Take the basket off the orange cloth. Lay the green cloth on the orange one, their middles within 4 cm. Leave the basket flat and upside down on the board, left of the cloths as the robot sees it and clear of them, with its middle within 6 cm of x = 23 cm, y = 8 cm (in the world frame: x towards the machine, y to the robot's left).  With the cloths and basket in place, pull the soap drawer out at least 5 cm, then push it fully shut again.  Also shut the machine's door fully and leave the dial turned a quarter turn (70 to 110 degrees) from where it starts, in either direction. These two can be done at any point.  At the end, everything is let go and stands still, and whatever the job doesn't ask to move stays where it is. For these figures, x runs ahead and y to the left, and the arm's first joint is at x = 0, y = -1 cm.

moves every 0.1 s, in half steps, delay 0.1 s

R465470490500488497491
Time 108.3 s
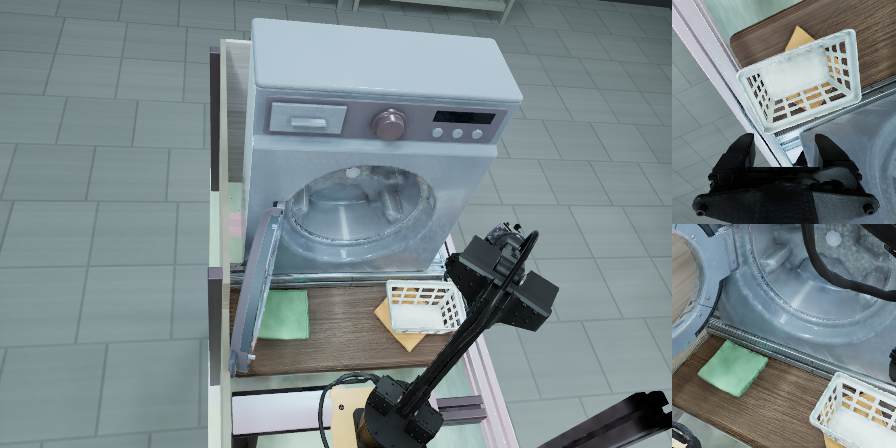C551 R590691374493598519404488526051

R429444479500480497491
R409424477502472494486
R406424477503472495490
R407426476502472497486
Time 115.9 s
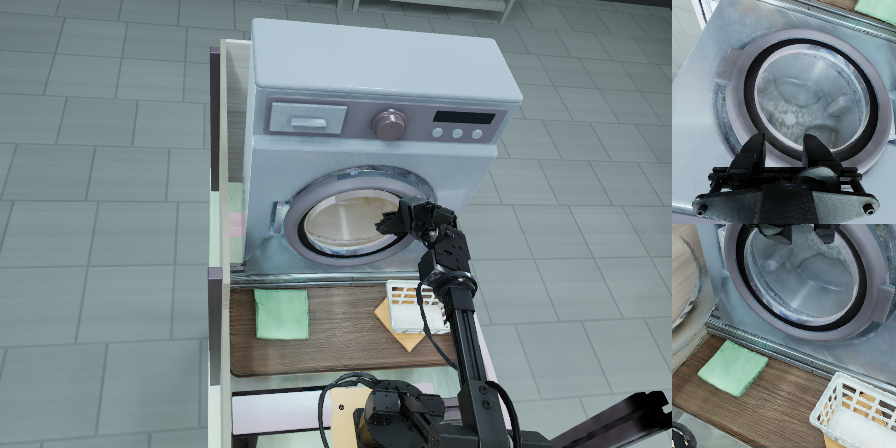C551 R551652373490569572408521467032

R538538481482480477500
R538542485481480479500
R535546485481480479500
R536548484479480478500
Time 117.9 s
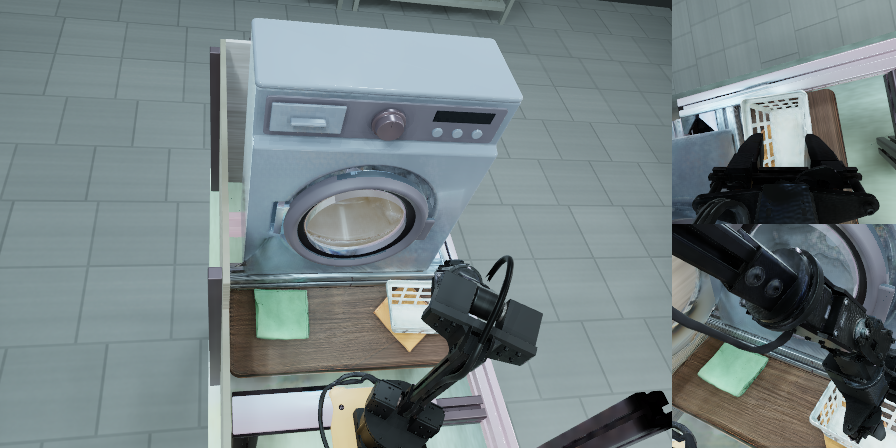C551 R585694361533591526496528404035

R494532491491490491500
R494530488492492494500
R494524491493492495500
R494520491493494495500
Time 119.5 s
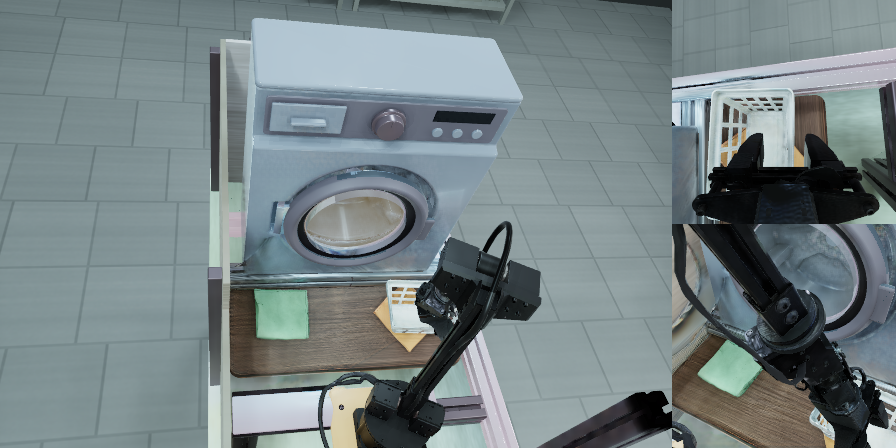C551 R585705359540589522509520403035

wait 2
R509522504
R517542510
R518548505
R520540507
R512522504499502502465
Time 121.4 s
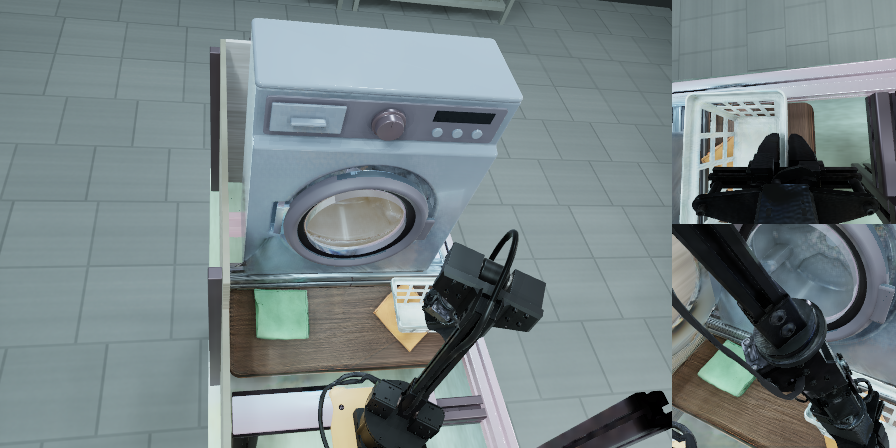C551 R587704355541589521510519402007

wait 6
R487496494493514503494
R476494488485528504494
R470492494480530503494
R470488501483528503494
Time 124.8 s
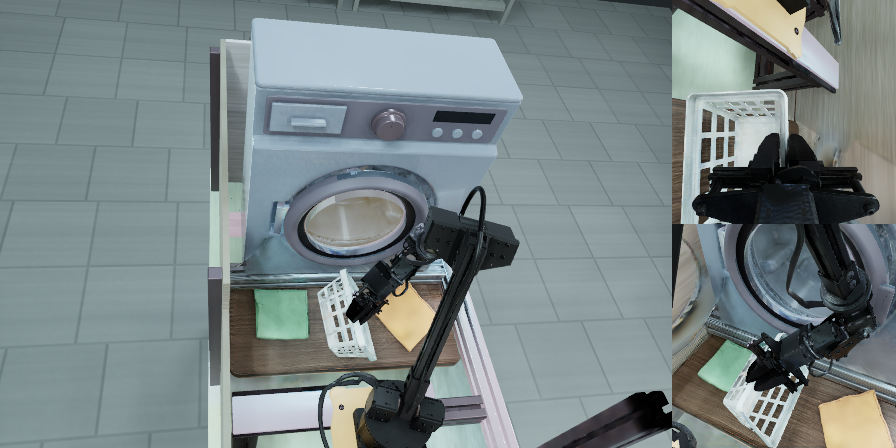C551 R541700353439557445440421485007

R484516508498508513494
R487518508496506512494
R488516506497504510494
R490510507501504508494
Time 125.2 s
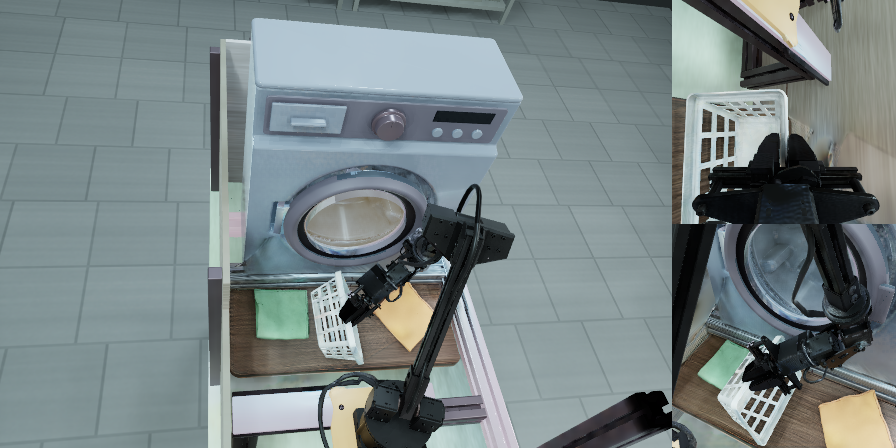C551 R538702354432550447446417490007

R494512505
R498514503
R498516503
R497514505
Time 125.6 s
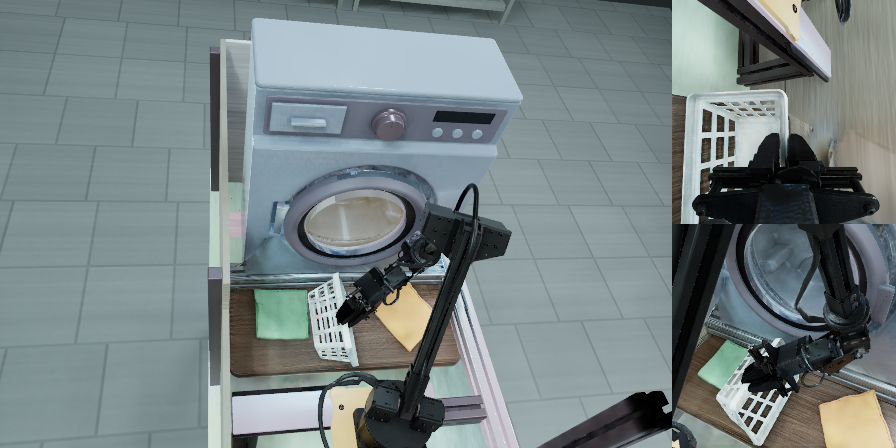C551 R537705354430548447448415492007

R498508506
R499504504
R499502504
R499500504
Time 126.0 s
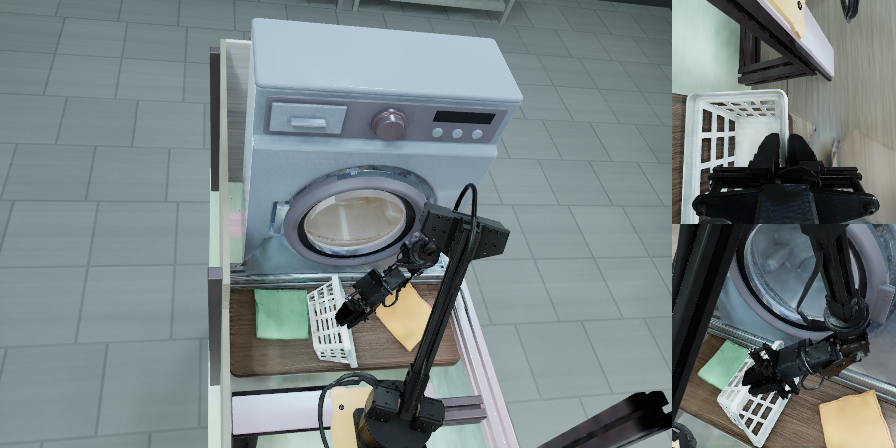C551 R537706354430548447448415492007

R498500503
R498500503
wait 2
R500500503500500500518
R500500500500500500518
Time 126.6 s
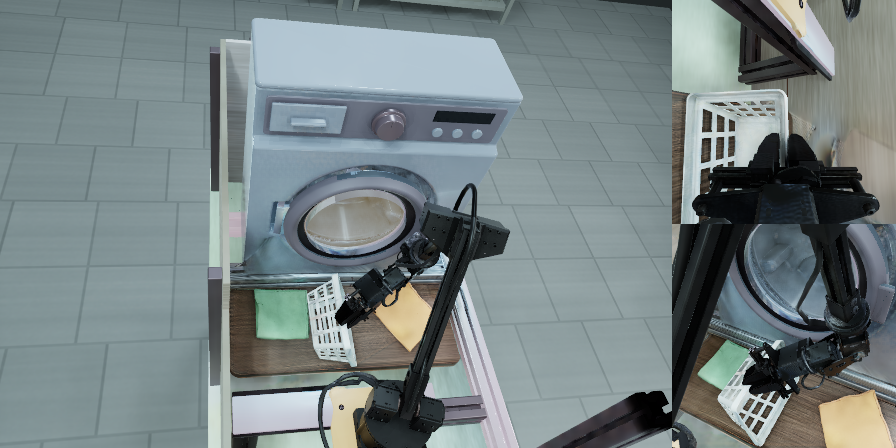C551 R537706354430548448448415491008

R500500500500500500514
hold
hold
hold
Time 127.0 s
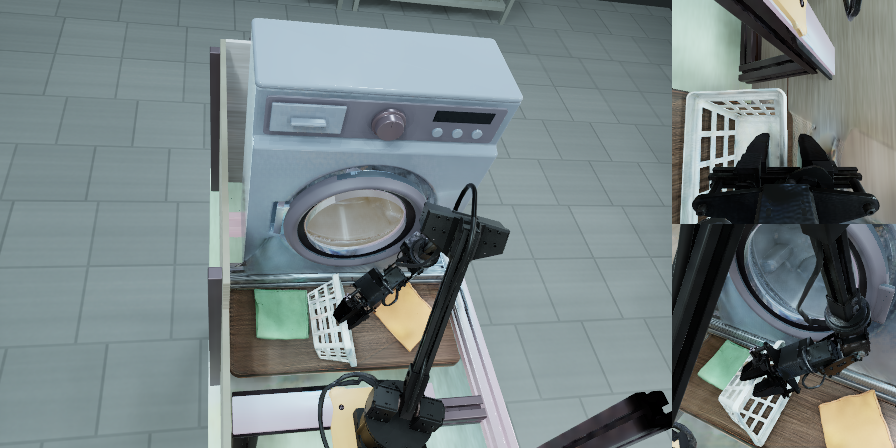C551 R537706355430548448448415491023

hold
R527480497508490496510
R554460496519482491510
R541456497527478490506
R517462497530478489500
R500470493529472486500
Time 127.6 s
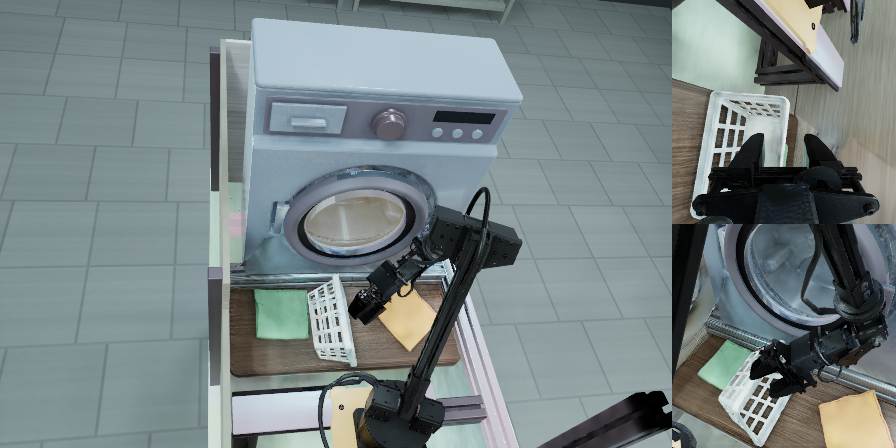C551 R544700355437558448446420475033

R494474491528470485500
R489476495529470486500
R486480495529472486500
R481486496529470486500
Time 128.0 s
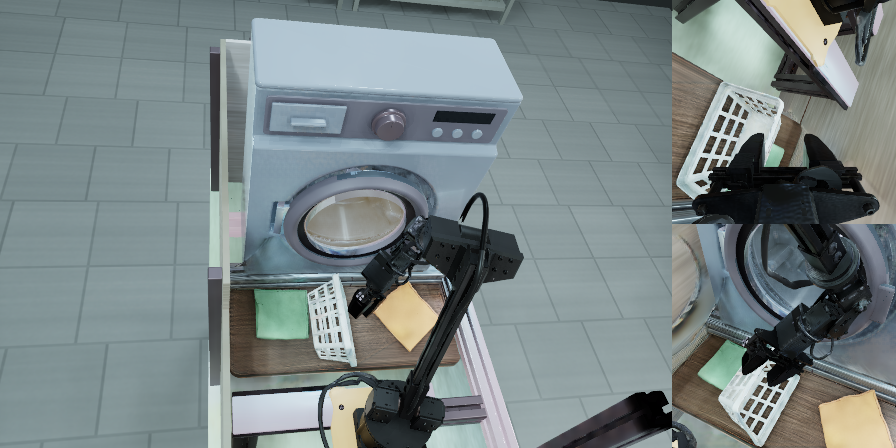C551 R542695354452573451446432451033

R479488495529470486500
R475492497529470486505
R472496498529470486505
R470498498529470486505
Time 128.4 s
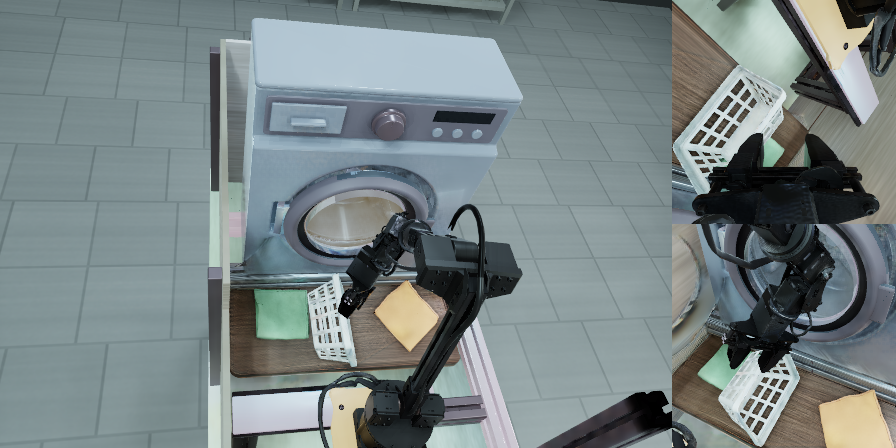C551 R538694354468586460451449429036

R467500499529468486500
R464500499528470485500
R466500500528472485500
R466500500529470486505
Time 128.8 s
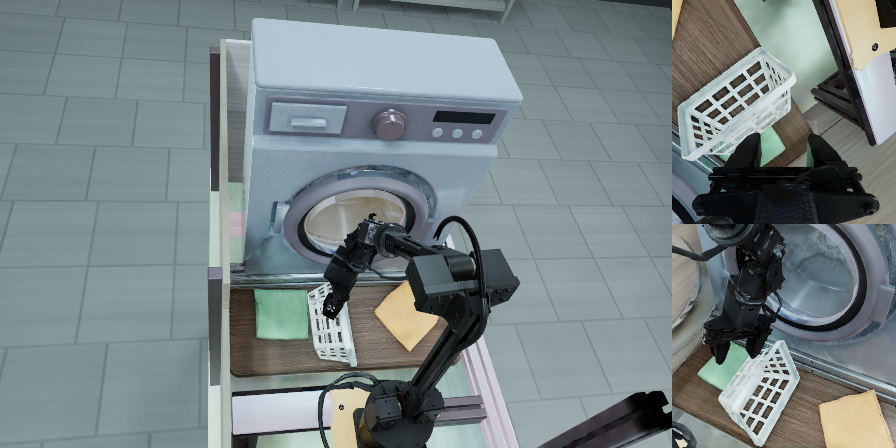C551 R531694355483595474464469412039

R464500499529470486505
R464500499528470488505
R465502497526470487500
R465506497528472485500
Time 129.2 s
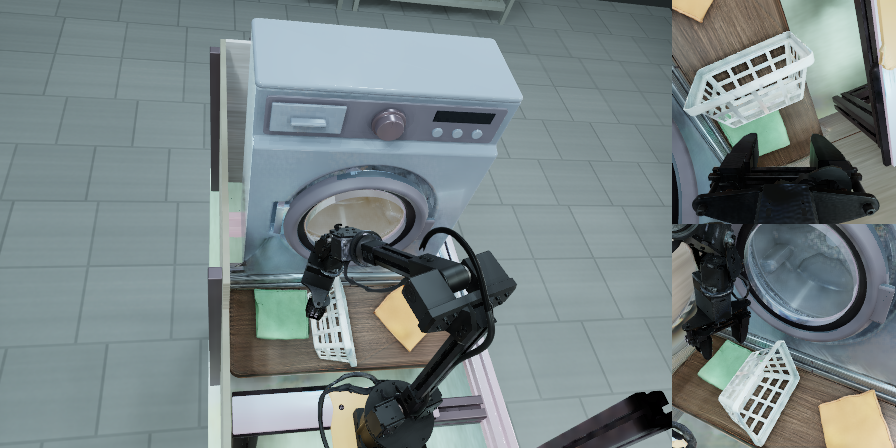C551 R525694356495600492480491403045

R463508496529470486500
R465516497528470488500
R465526495526470487500
R473546490523474489500
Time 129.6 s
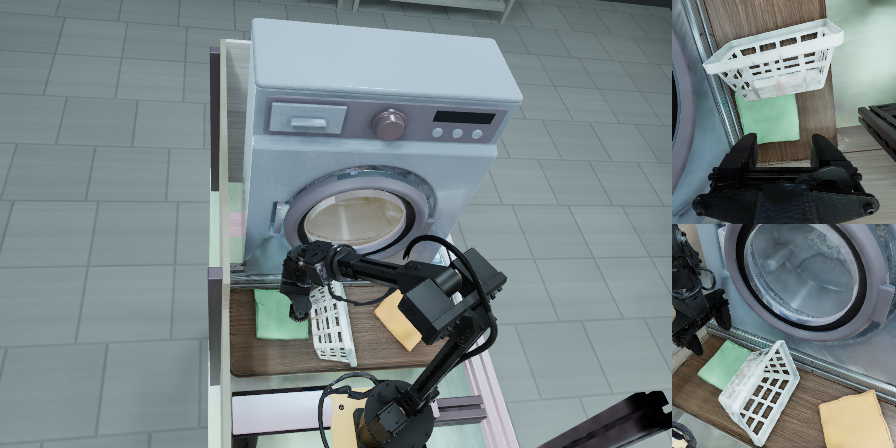C551 R518696357503599514497514401046

R479566485517478490500
R487568484513482489500
R495558489506488492500
R501548496501494496500
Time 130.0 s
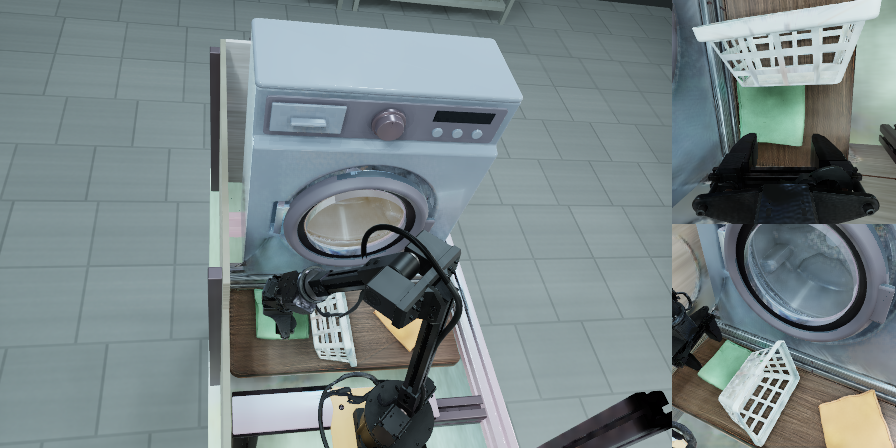C551 R513707356506596527510526404046

R504538501
R503530502500498497500
R502524504
R503520502
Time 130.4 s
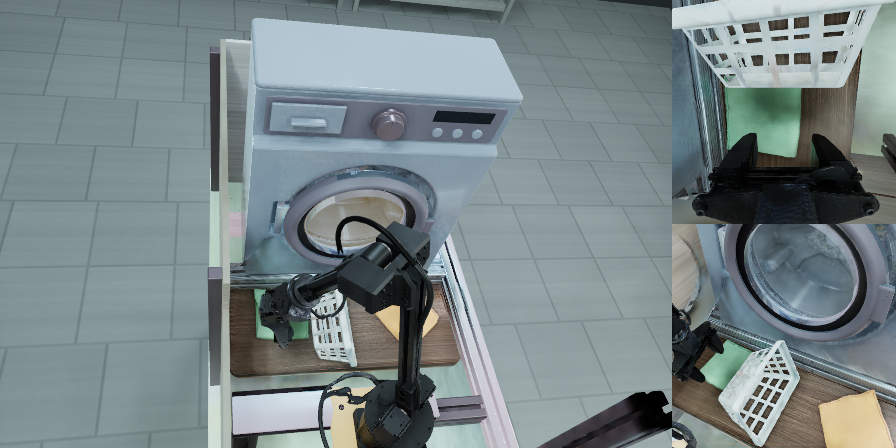C551 R514714355507596527513526404046

R503518502501498498500
R502516504
R500516503
R499514504
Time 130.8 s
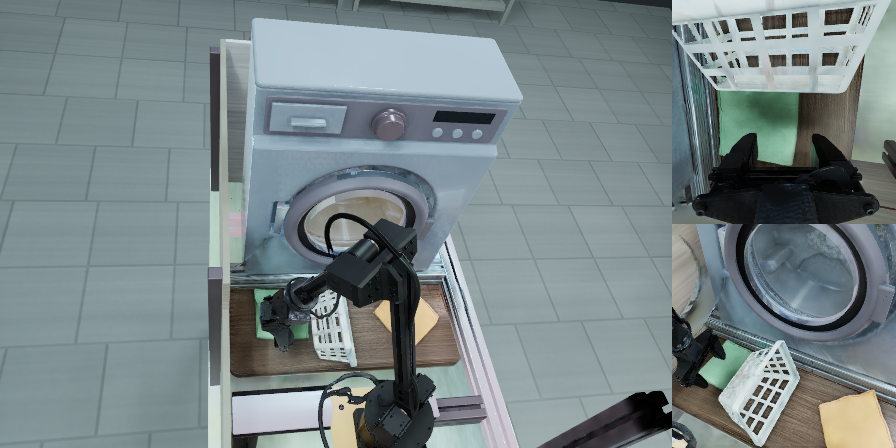C551 R514718355508596527515526405046

R499510504
R499504504
hold
hold
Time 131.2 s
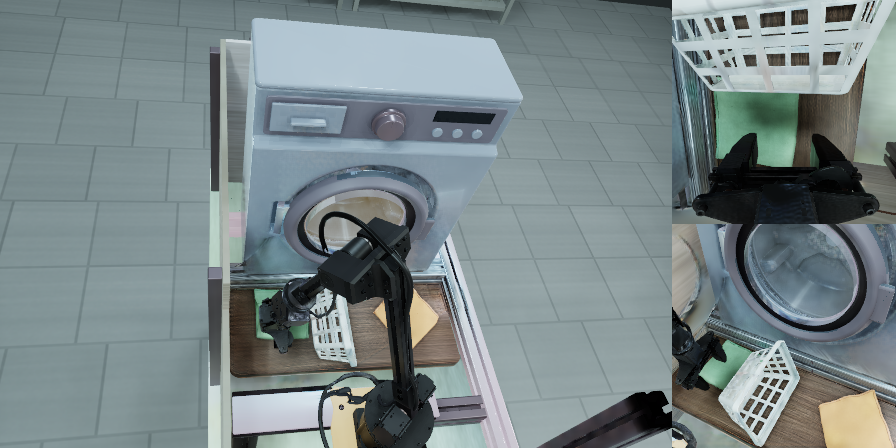C551 R514719356508596527515526405046

hold
R501506506
R501512506
R502512504
R500512503
R499514504
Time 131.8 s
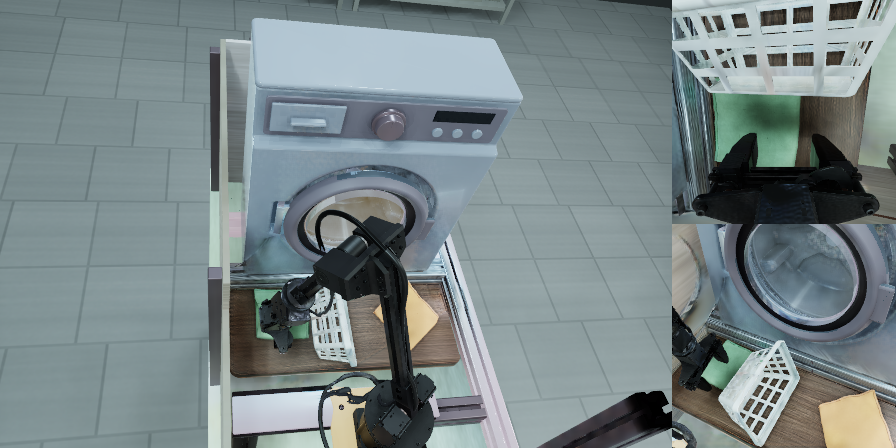C551 R514721356508596528515526405046

R502514501
R502512501
R502512501
R500514500
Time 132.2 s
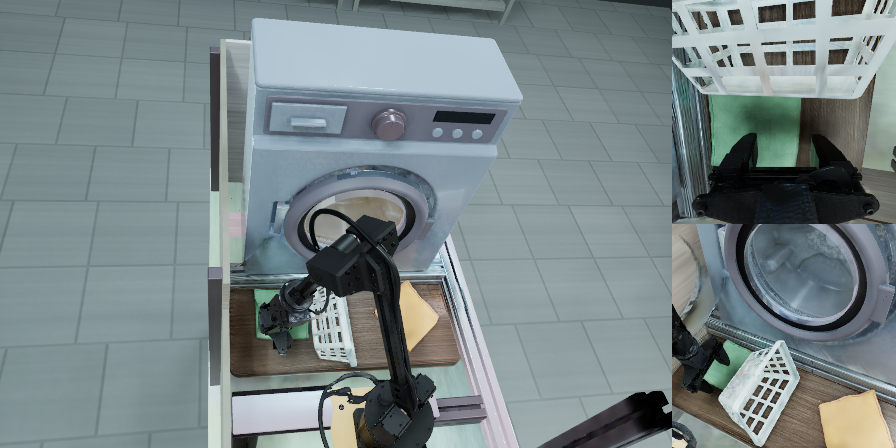C551 R514723357508596528515527405046

R502516501
R502516501
R500516500
R500500500
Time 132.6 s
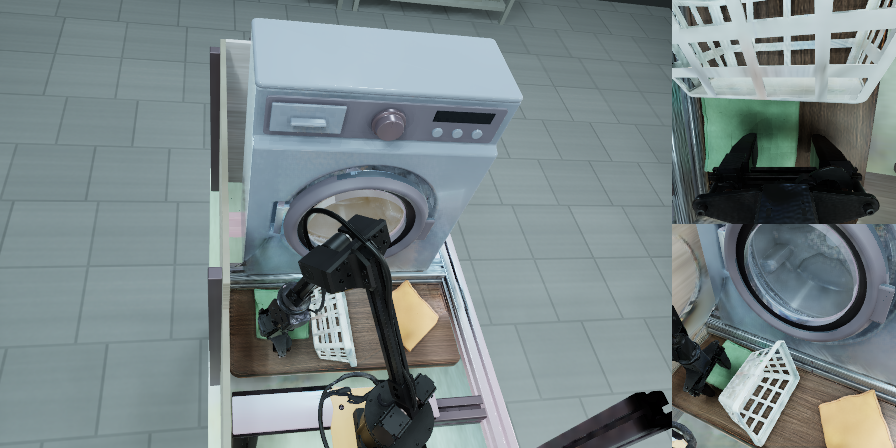C551 R514726357507596528515527405046

R500500500
hold
hold
hold
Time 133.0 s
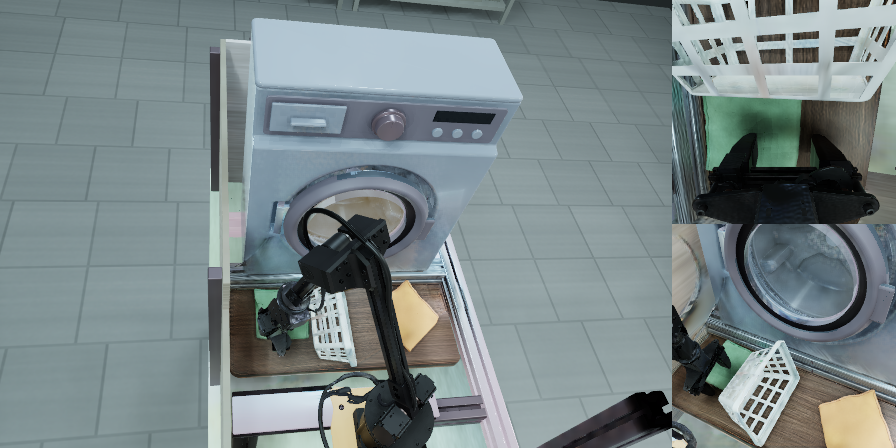C551 R514726357507596528515527405046

R499500504502500501460
R499500509500500500460
R500500507500500500467
R501500506500500500481
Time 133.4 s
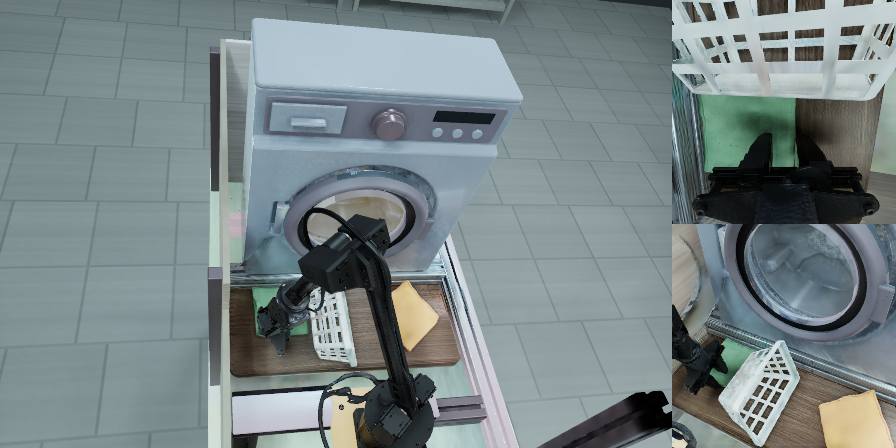C551 R513726358507596528515527405018

R502468504500500500484
R502436504500502500487
R502420504502502501490
R501412506503502502492
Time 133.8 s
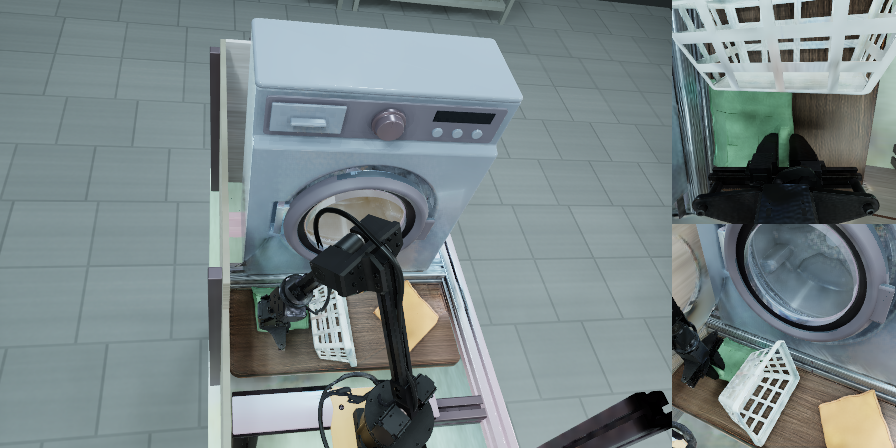C551 R513720358507596527516525405009

R503416502502502501492
R503416502502500501492
R502448501
R502478501
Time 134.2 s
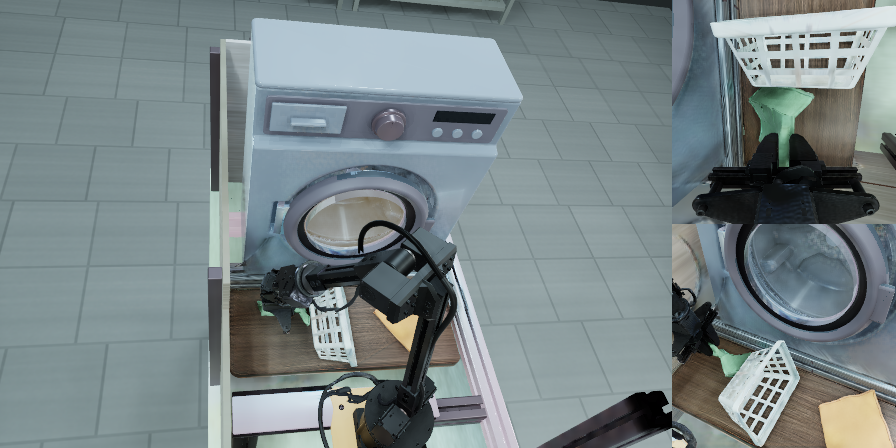C551 R513704359507596528515526405009

R503496500
R504498498
R504498498
R504498498
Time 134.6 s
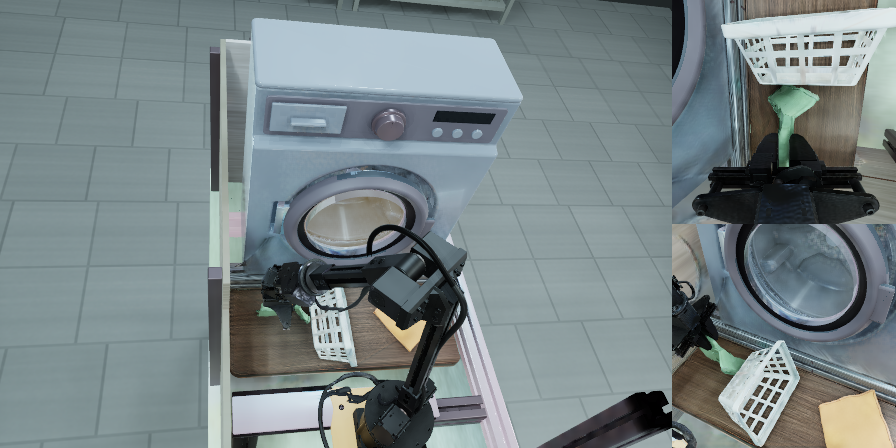C551 R513703359506596528515527405009

hold
hold
hold
R508464499498516506492
R512426496495532511492
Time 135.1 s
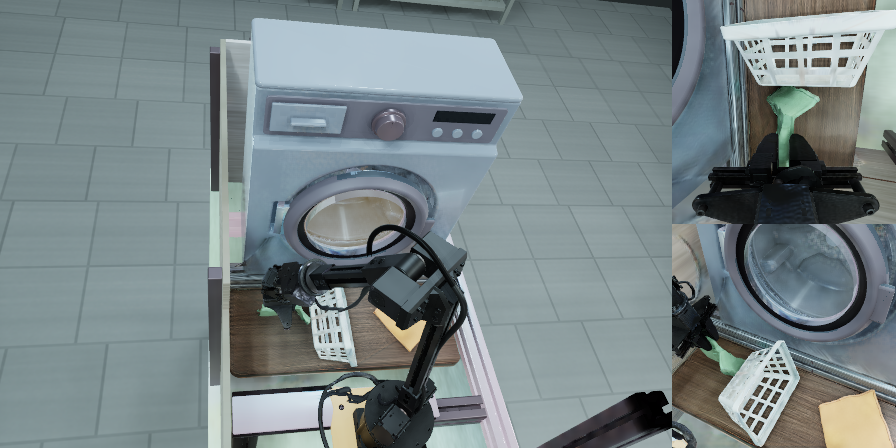C551 R514702358508596527513526404009

R514404500498536516492
R512402504499536519492
R517412504497536518492
R521424508497536518492
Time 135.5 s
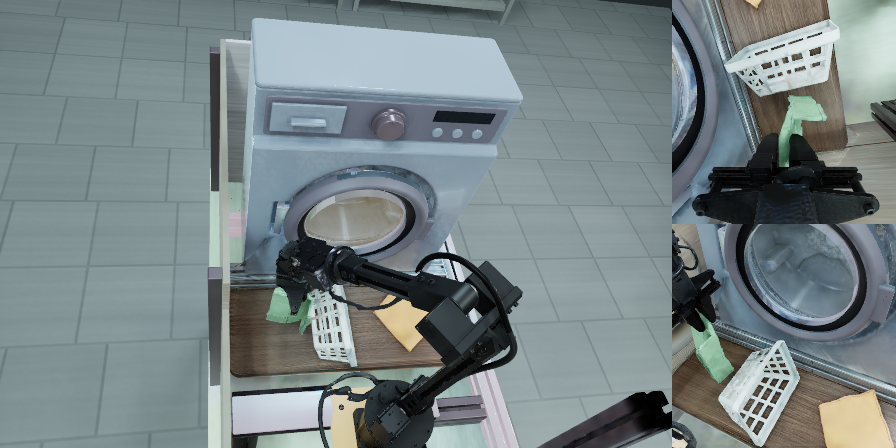C551 R518686357506598520486521403009

R532442510498538516492
R539454511498538516492
R546468511496538517492
R551476514497540515492
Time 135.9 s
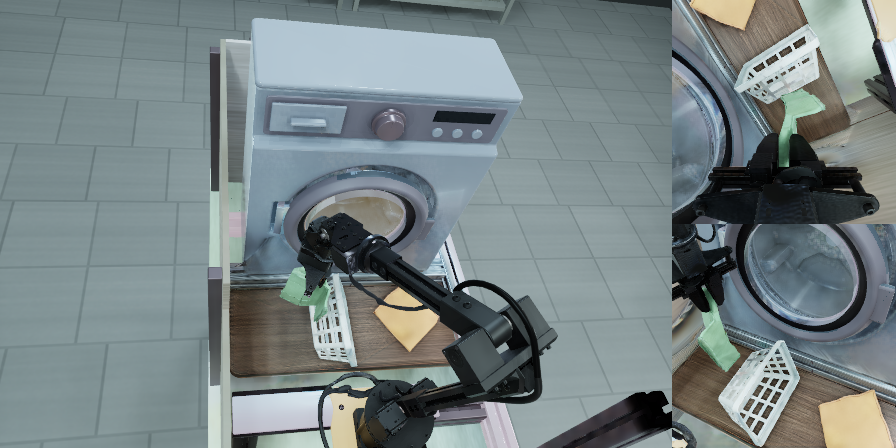C551 R524676358500599515461514409009

R557486516495540514492
R561492514495540514492
R564496513495540514492
R564496513495540514492
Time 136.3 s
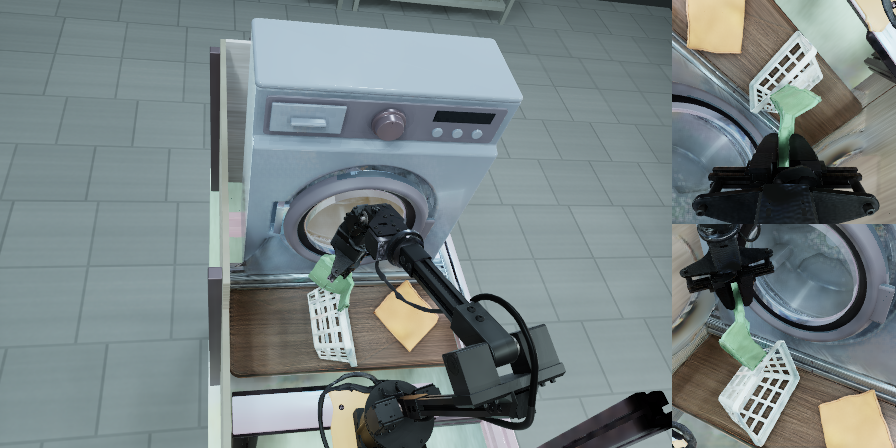C551 R534673361493599513437506423009

R564506511492540514492
R562512509492540514492
R557534506492536511492
R550554506493530510492
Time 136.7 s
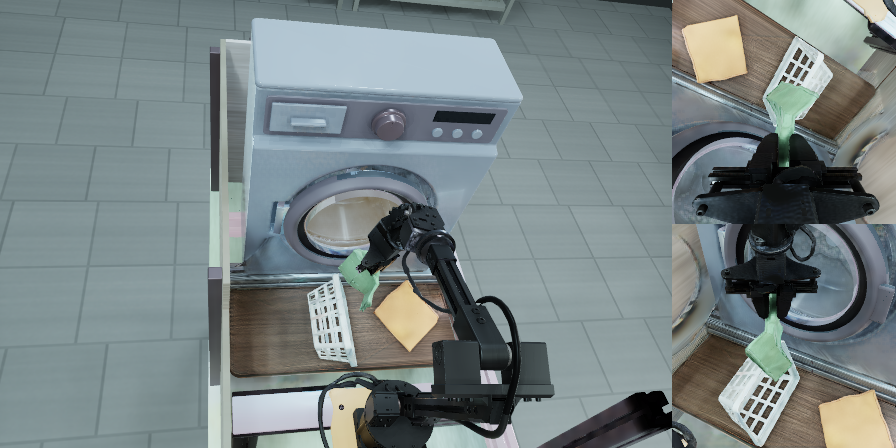C551 R546674363486598512419495441009

R535554503495522507492
R523558499496514502492
R512568496498508503492
R510574493496508502492
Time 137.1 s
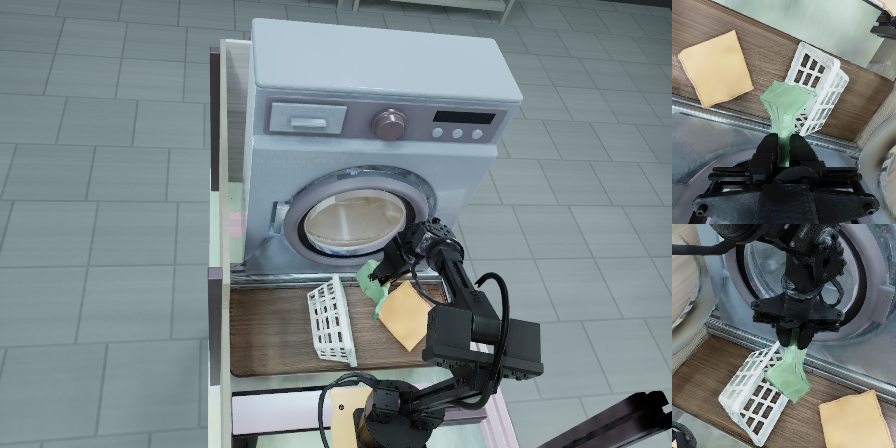C551 R552684364483598512413491451009

R513574495496506502492
R513572499
R535548510
R553520518
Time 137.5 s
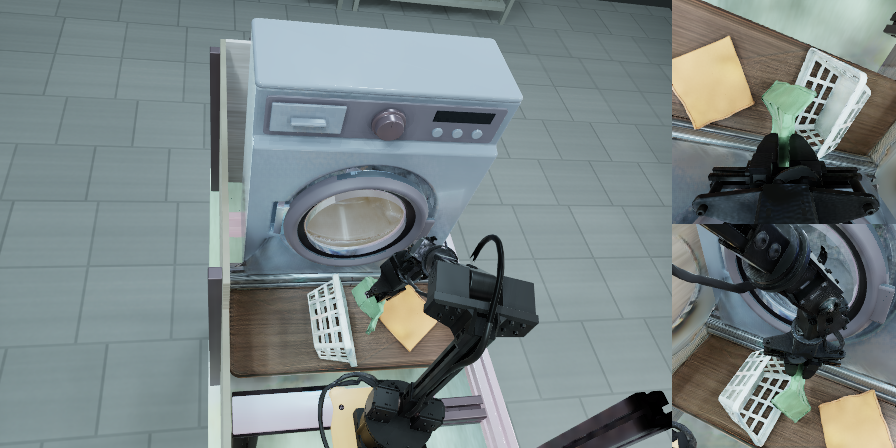C551 R554698364481598511413488453009

R564506528
R567504530
R564512528
R562516527
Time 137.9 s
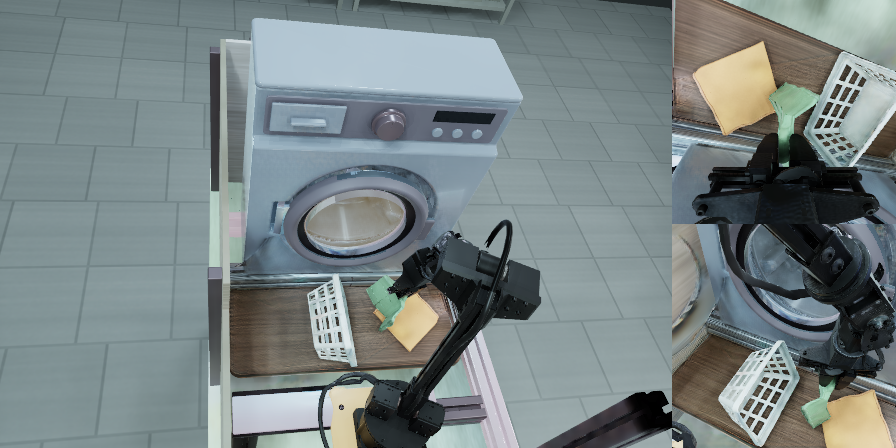C551 R566700369481597511412488454009

R559524524
R557528523
R554536521
R549542517
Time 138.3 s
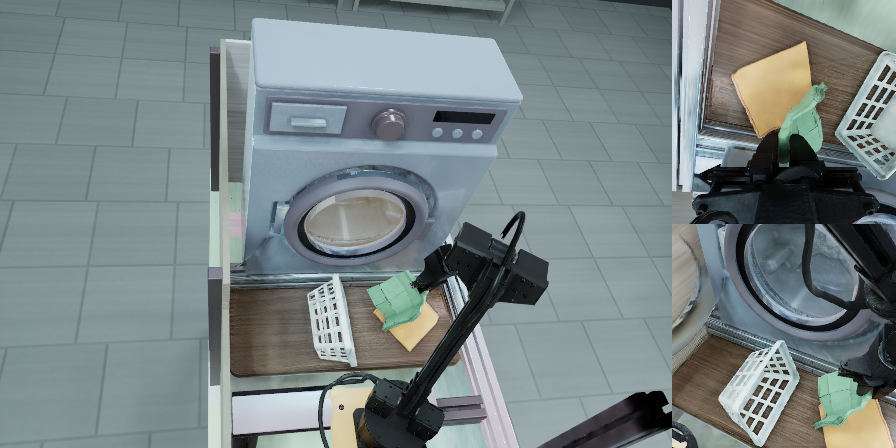C551 R577703375481597512412488455009

R541544514
R537540514
R525528510
R519524508
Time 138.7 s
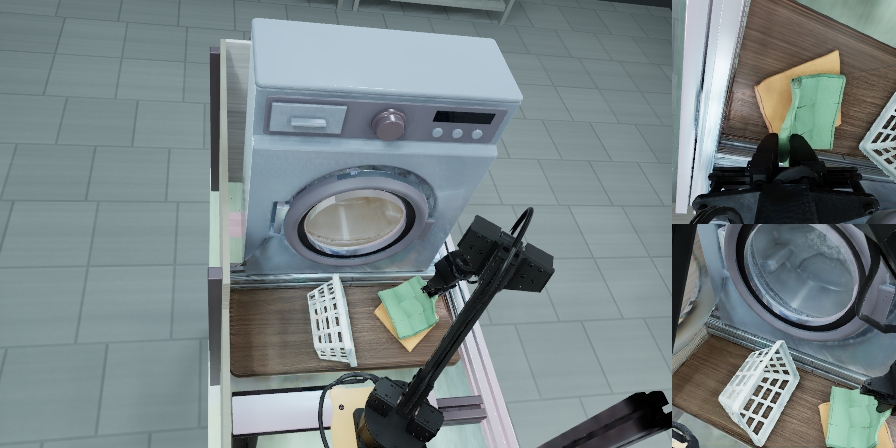C551 R584711377480598509412486454009

R517524507
R515526506
R509518504
R508514503
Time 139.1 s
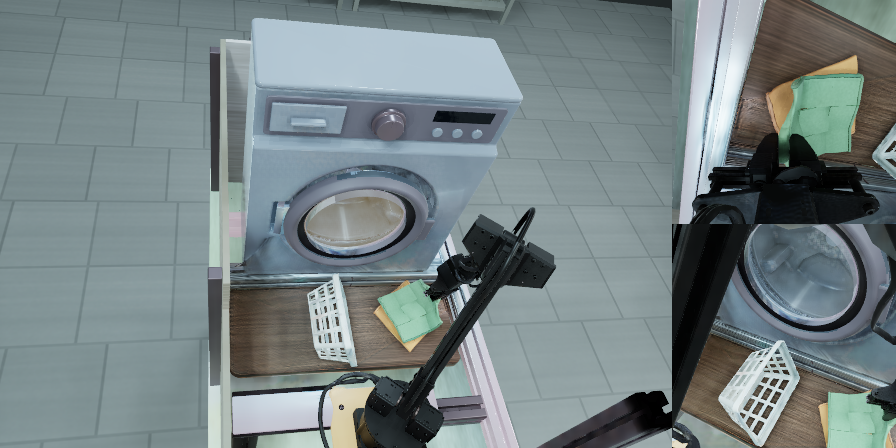C551 R586715378480598509412487454009

R508512506
R510514507
R511516505
R509518504
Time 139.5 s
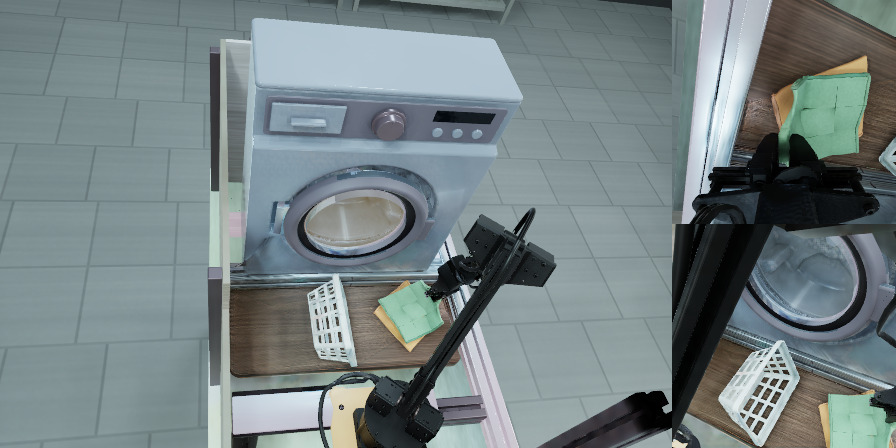C551 R587717379481598509412487453009

R504516501
R502510501
R502506501
R502506501
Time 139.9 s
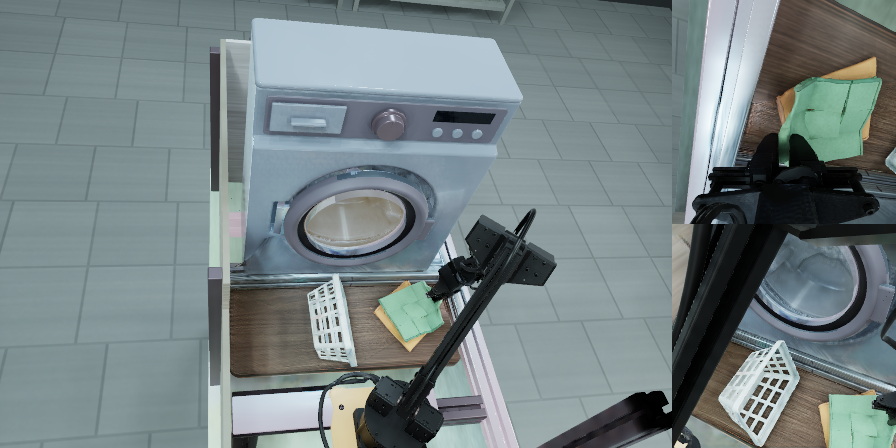C551 R588718379481598510412487454009

R503506500
R503504500
R500504500
R500504500
hold
R506502502498502499514
R511502505500502497514
R508466489496512502521
R505424472493524503512
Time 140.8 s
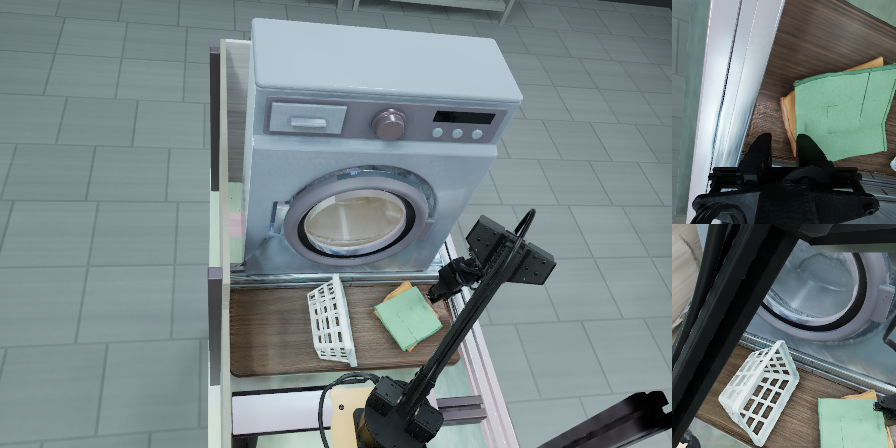C551 R589720379481598509411487456023

R496426470493532503508
R486446475493534503500
R474468474488534506500
R470476476488534506500
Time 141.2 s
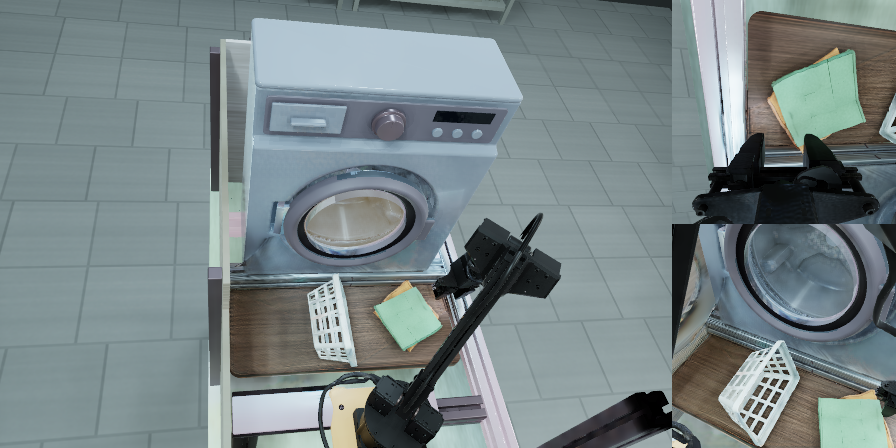C551 R588709375481598509404483480033

R471476479489534505500
R468476480489532505500
R466476479489530505500
R466476479491532506500
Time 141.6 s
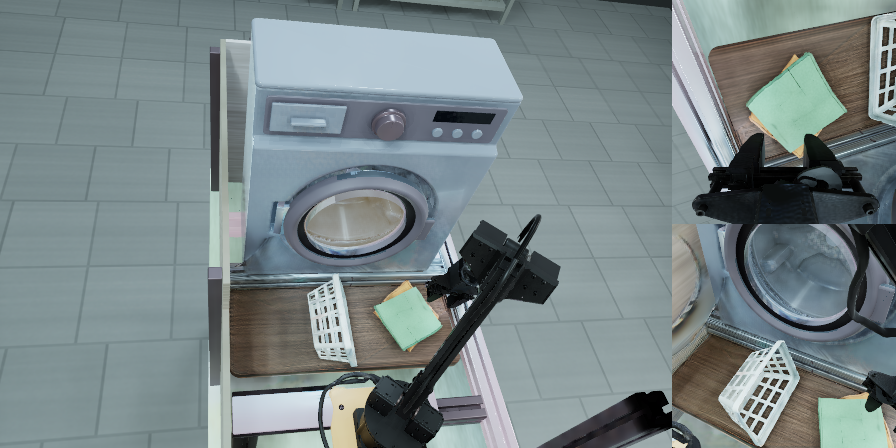C551 R584706371479598507403478508033

R466478479491532506500
R466480479489532505500
R466480479489534505500
R466482479490534507500
